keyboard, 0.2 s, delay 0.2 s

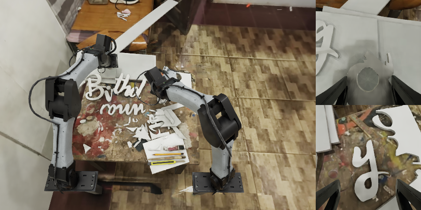R 47 793 524, 11 80 59, 96 7 -28, 74. L -245 794 691, -1 82 58, 100 -3 7, 57. Camera 883, 1 88 48, 100 -1 0

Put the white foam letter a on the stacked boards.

R> a1 f15 x1 L> a2 f16 w1 x7
